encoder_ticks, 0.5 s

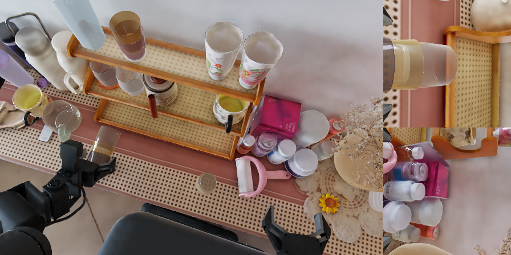R joints 70 -8 -6 -149 -7 4 6, 255 -221 178, 95 16 -28, 17 -99 1, 107. L joints 66 39 16 -136 47 22 22, 232 346 30, 70 3 -71, 4 -100 0, 94. Camera 166 14 814, 30 10 -95, 32 -95 0
2841,1951,1984,355,1972,2091,2111,107,2800,2487,2226,495,2583,2298,2299,94

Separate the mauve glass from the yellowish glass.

2841,1951,1984,355,1972,2091,2111,107,2585,2626,2285,520,3078,2683,2580,89
